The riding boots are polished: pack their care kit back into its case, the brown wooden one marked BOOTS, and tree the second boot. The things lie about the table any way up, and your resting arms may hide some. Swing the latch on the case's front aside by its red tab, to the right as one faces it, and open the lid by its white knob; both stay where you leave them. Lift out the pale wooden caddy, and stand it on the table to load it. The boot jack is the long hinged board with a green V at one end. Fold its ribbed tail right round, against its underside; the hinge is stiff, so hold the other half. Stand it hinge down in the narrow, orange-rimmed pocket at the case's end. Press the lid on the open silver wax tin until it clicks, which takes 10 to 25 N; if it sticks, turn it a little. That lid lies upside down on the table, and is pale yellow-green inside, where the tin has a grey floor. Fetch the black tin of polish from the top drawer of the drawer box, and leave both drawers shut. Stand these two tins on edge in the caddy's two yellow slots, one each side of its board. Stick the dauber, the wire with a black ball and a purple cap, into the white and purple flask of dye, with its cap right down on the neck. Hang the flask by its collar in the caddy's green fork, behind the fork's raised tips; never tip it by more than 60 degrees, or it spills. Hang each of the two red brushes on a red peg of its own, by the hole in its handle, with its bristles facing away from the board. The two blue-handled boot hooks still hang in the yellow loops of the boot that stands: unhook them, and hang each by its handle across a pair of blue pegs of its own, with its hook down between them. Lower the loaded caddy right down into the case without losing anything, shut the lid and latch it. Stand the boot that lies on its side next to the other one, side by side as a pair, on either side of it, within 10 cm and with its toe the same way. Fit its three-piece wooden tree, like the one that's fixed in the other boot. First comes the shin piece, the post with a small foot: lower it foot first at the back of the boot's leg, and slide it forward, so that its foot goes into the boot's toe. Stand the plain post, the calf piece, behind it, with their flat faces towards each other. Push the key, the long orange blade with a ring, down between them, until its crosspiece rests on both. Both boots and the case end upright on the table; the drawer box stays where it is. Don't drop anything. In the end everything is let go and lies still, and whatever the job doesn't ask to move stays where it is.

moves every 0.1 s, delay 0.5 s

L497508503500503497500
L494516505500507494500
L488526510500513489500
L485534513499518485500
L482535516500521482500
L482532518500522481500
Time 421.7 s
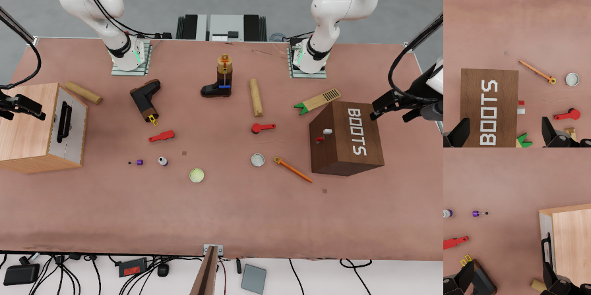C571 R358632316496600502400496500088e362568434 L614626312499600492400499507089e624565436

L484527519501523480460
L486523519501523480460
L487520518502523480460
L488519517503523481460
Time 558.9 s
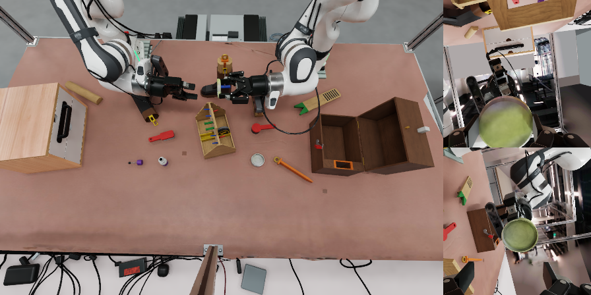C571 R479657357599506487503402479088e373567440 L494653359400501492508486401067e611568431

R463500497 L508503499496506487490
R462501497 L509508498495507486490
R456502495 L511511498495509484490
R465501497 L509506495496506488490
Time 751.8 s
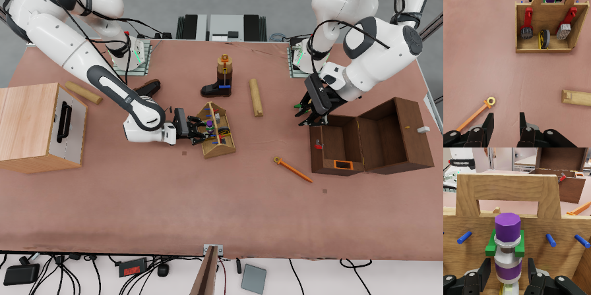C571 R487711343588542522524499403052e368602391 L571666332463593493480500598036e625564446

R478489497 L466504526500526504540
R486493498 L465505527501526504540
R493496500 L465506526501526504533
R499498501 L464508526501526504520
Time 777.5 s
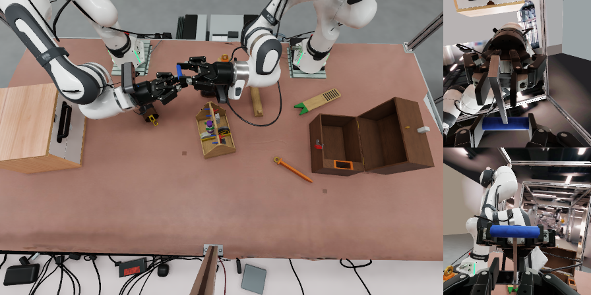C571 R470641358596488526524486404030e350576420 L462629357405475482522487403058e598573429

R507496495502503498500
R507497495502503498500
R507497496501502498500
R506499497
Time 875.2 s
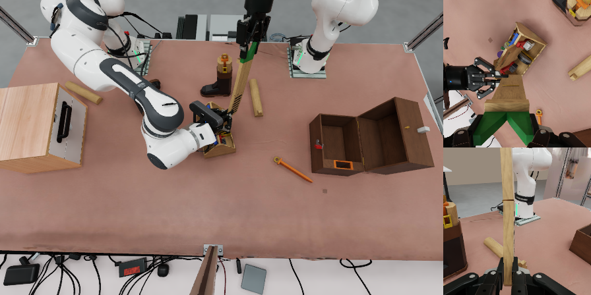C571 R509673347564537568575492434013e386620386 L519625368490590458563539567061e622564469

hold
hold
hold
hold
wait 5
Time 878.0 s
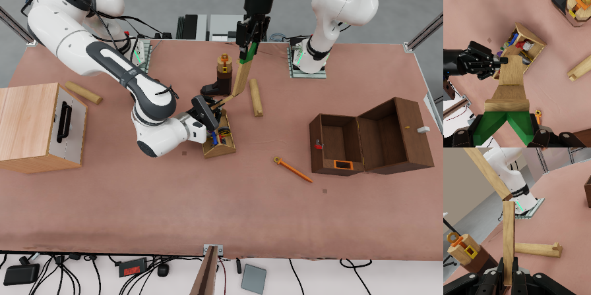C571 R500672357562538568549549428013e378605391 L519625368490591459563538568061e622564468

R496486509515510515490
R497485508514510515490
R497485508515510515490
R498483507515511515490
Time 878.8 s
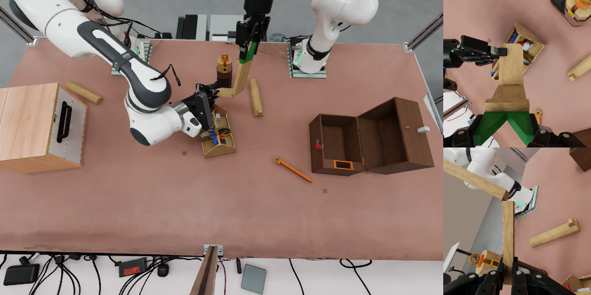C571 R496666364562539568515579441013e376595397 L519625368490591459564537567061e622564468

R501480505516510514490
R502481505516510514490
R503480504516510514490
R504480503516510515490
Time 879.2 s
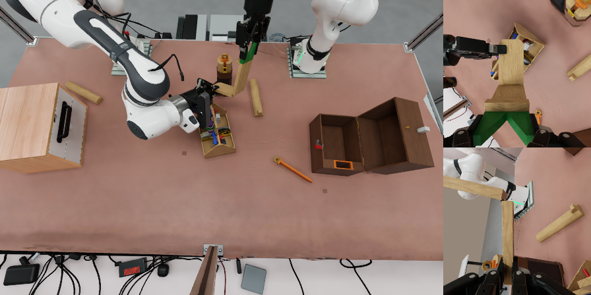C571 R495663366563540567499587450013e376591401 L519625368490591459564537567061e622564468

R506480503516510515490
R507480502516510515490
R507481502516510515490
R508481501516510515490
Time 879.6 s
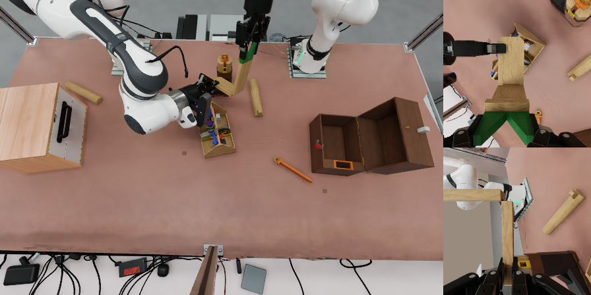C571 R495659369562540567481591464013e376588404 L519625368490591459564538567061e622564468

R509481500516510514490
R510481499516509514490
R511481498516509514490
R512481496516509515490
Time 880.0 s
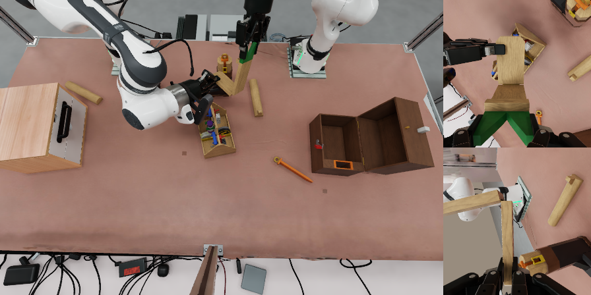C571 R496653370563540567462591482013e376585406 L519625368490591459564538567061e622564468

R513481495516509515490
R514481493515509515490
R515482493515509515490
R515483492515509515490
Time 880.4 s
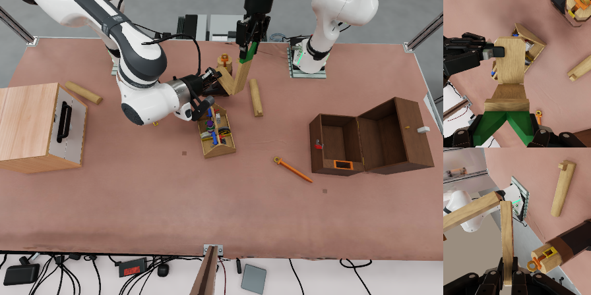C571 R498649372563540567447585499013e377584408 L519625368490591459563538567061e622564468

R516484491515509515490
R516485491516509514490
R517486490516509514490
R518487489516509514490
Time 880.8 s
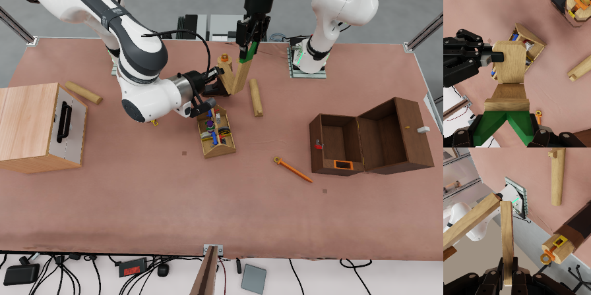C571 R500645372562540567435574516013e378583409 L519625368490591459563538567061e622564468

R518487489516508513490
R517489489514506511490
R516491489513505508490
R513494491509502504490
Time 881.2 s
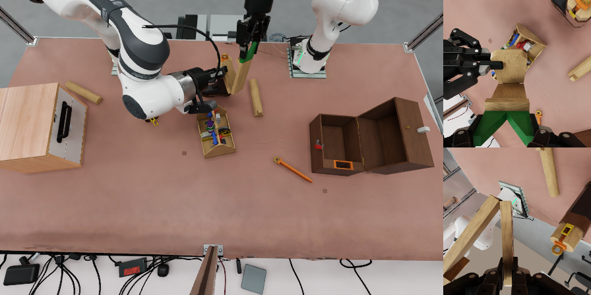C571 R503641371562541566426560532013e380584409 L519625368490590459563538568061e622564468

R511496492507500501490
R509497492505499499490
R509497493504499499490
R508497493504499499490
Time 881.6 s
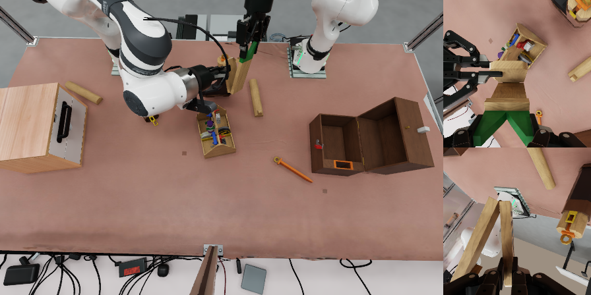C571 R505638370563543565423544545013e382584410 L519624368489590458563539568061e622564468

R508497493504499499490
R508497493503499498490
R507496493502499498490
R505495494 L498498500
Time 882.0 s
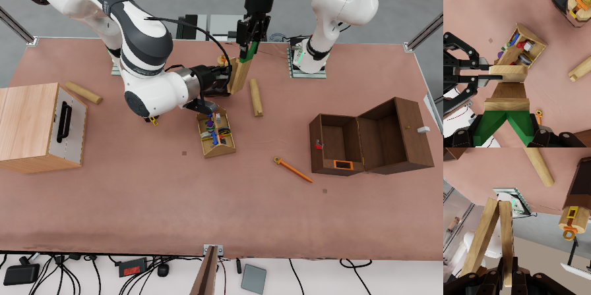C571 R506638369563542566422540549013e383585409 L519624368489590458563539568061e622564468

R503494494 L496497501
R502494495 L496497501
R501494496 L496497501
R500495497 L496498501
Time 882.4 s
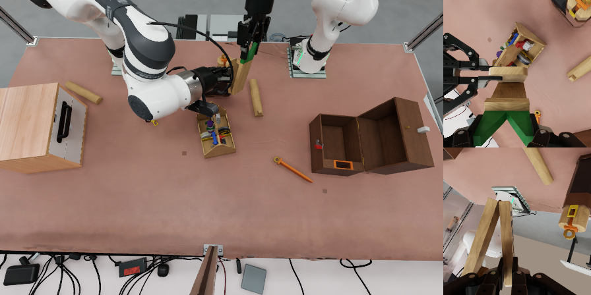C571 R507639369562541567421538549013e384586408 L520625368490591459562538569061e622564468

R500497498 L497500502
L498501502
L499502501
L500502500
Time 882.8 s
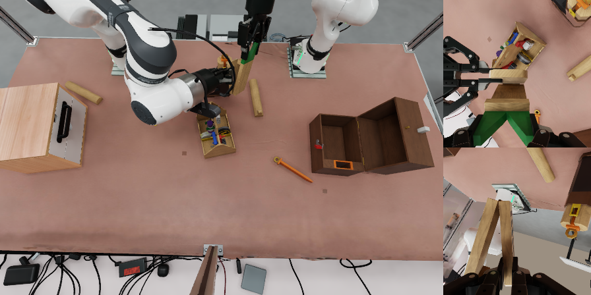C571 R508638368561539569421538549013e385589406 L520625367490591459562538569061e622564468

L500502500
L500502500
R499500500499501500514 L500502500
R499500500499501500509 L500502500
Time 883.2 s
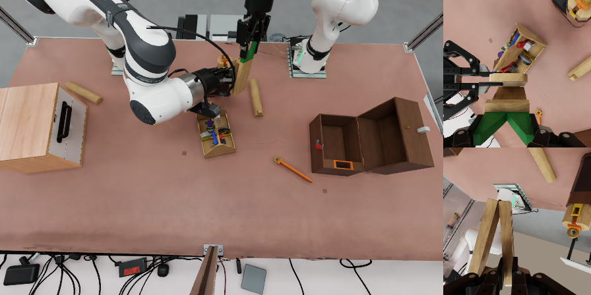C571 R509637367562539568422539549013e385589406 L519624368489590458563538568061e622564468

R499500500499501500509 L501502499
R498500502 L502503499
R498500504 L503503497
R498500504 L503503497
R498499504 L503503497
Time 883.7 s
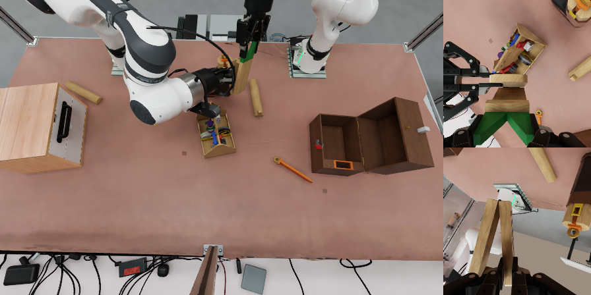C571 R509637367562539568422539549017e385589406 L519624368489590458563538567061e622564469

R498499503 L503503497
R498499502 L503503498
L502503499
L502502500
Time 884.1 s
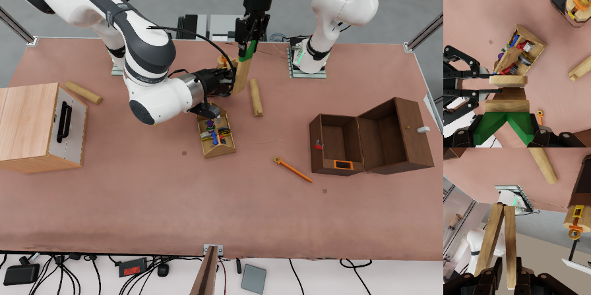C571 R509637367563539567422539550022e385588406 L518624369489590458564538566061e622564469

hold
hold
hold
R496496494
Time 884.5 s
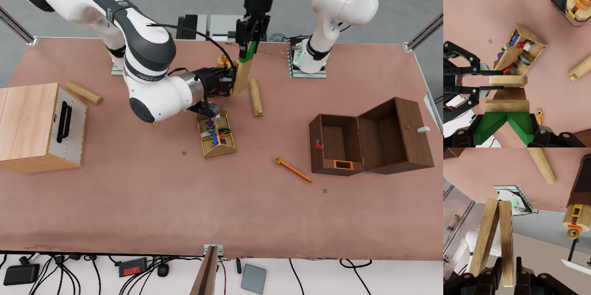C571 R509637368562540567422539549022e385588407 L519624368489590459564538567061e622564468

R491493489
R487489482
R484486479502499500500
R491486481504500502500
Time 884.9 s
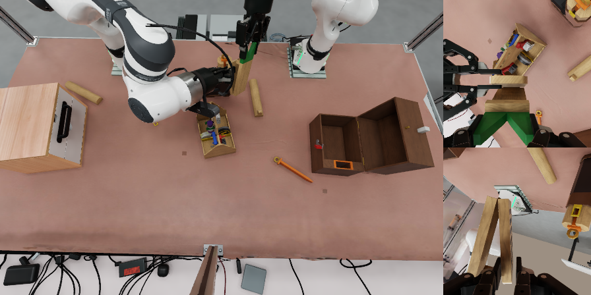C571 R508637368562540567422539549022e385587407 L519625368490591459563538567061e622564468

R500489483506500504500
R508492487508501505500
R513495488509500506500
R512499491507499504500
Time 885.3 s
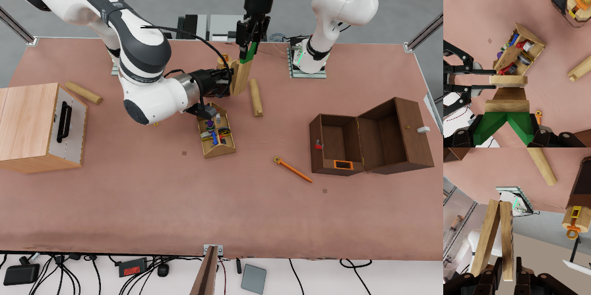C571 R507637365563540566423539550022e384587407 L519625368490591459563538568061e622564468

R510502493505498503500
R507504494504498503540
R505503496503498503540
R504502496503498503540
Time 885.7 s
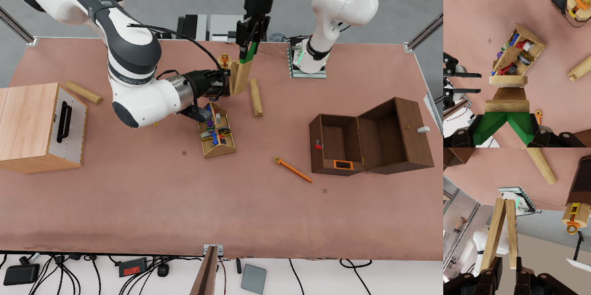C571 R504633360565539565424536554022e383588405 L519625368490591459563538568061e622564468

R503502497502497503540
R504502495501498502536
R503501493500499501524
R502496491499500500511
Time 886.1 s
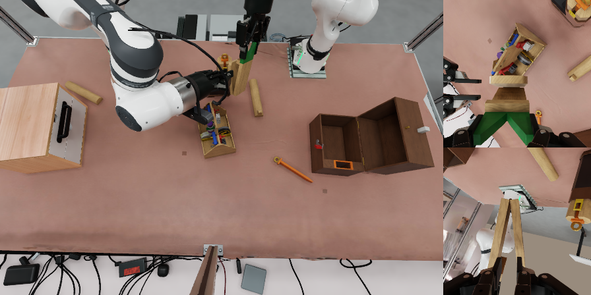C571 R506632359565538566424534556029e384590404 L519625368490591459563538568061e622564468

R500493492
R498492495
R499494498
R499498501
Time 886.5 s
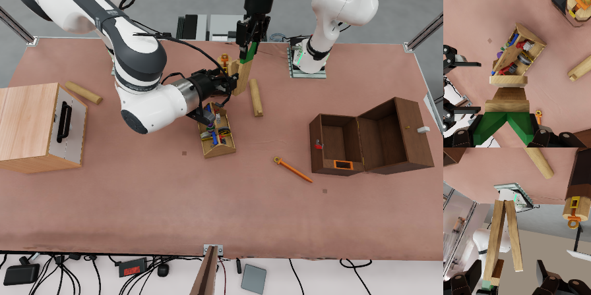C571 R507634360563537569422530555079e385592402 L519625368490591459563538568061e622564468

R499500503
R499501503
R499501503
R499501503
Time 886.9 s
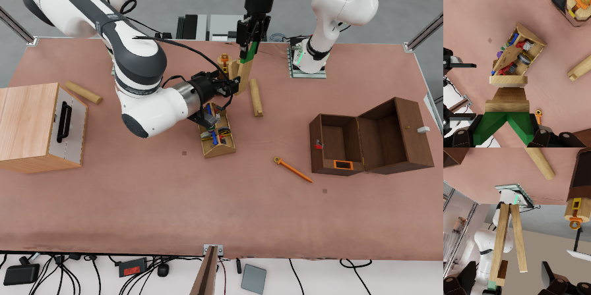C571 R507633358563537569422530555084e386595401 L519624368490590459563538568061e622564468

R499501502
R498501502
R498501502
R502503506
R506505510
R511507513
R515507514
R513505510
R513504509
R511502507499501497500
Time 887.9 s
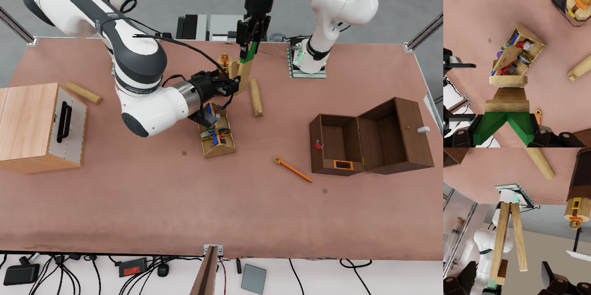C571 R507633359562537569422530554084e387594401 L519625368490590459563538568061e622564468

R510501505499501497500
R508500503499501497500
R507499501499502497500
R506497499499502497460
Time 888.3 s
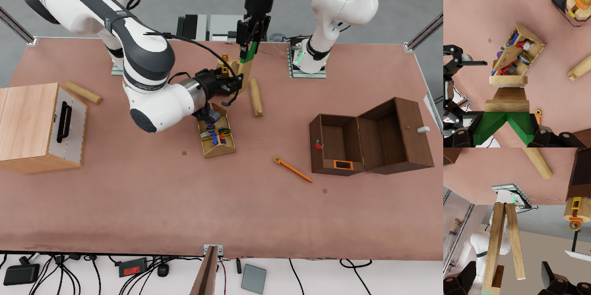C571 R510635362561538569421528554084e387594402 L519625368490590459563538568061e622564468

R506496498500502498460
R506496498501503499460
R507496498501503499460
R505496500503502500460 L501498497
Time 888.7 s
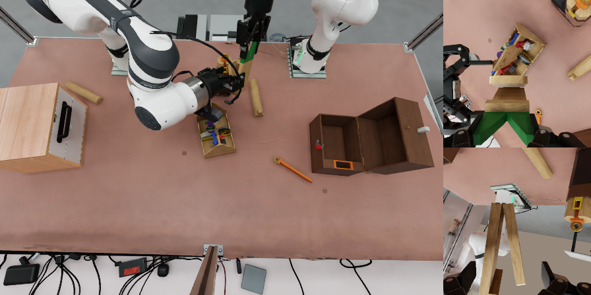C571 R511637365561539570420528554084e388593403 L519625368490590459563538568061e622564468

R505497501503502501460 L502497495
R503498502504501501470 L503497494
R504498502504501501471 L503497494
R504498502504500501471 L502497494
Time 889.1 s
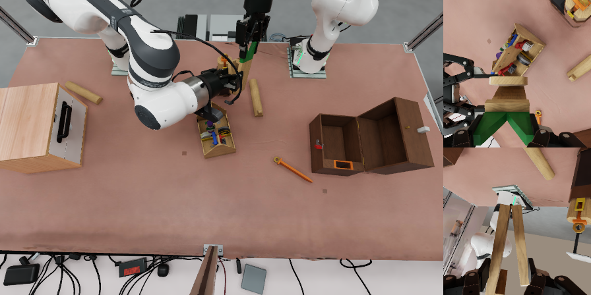C571 R512637364562539568421528555047e388593403 L519625369490591459564538567061e622564469

R504498502504500501490 L501497495
R504498502504500501490 L501497496
R505498502504500501490 L500498497
R505498502504500501490 L500498498
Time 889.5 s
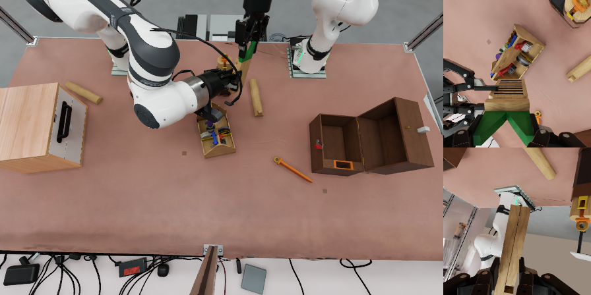C571 R513636363563539567422526557028e388593403 L519625369490591459563538567061e622564469

R506499502503500501490
R506499502504499500490
R507499502504499501490
R507500502504499501490
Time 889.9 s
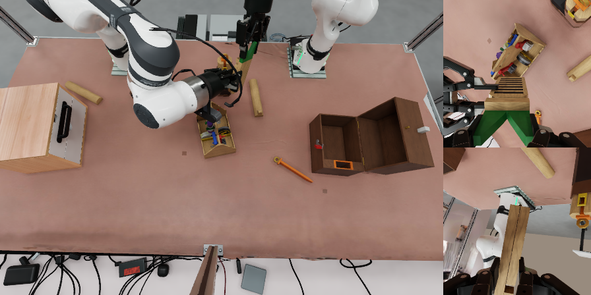C571 R513636363563539567423523559028e388593403 L519625368490591459563538568061e622564469

R508500502504499501490
R508500502504499501490 L498501501
R508499502504499501490 L498501501
R508499502504499500490 L498501501
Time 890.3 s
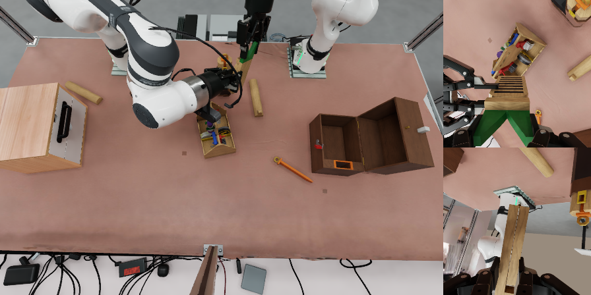C571 R513635362563539567423520561028e388593403 L520624368490590459563538568061e622564468

R508499502503499499490 L497501501
R508500502503498499490 L497501502
R508500502503498498490 L497501502
R508500502503498498490 L497501502
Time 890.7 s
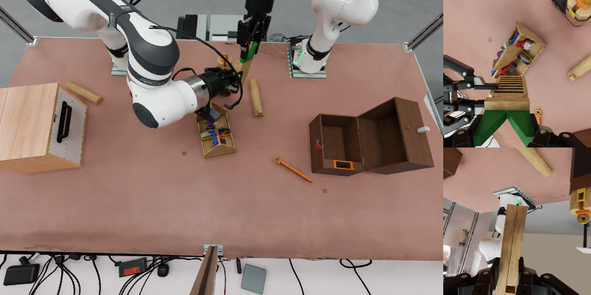C571 R513635362563540566424517562027e388593403 L520624368490590459563538568061e622564468

R508499502502498498490 L497501501
R507499501 L497500501
R506498501 L496499501
R505497501 L495499501
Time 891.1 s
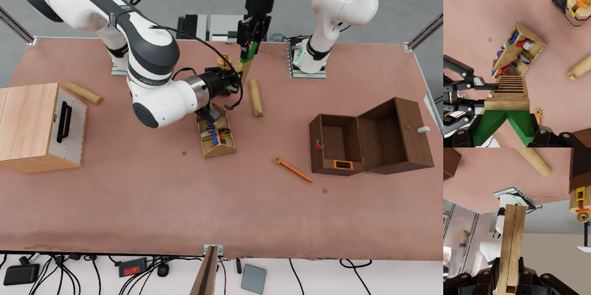C571 R513635362563540566424515563026e389593403 L520624367490590459563538568061e622564468

R504497502 L495499501
R503497502 L495499500
R503497502 L495499500
R503497502 L495499500
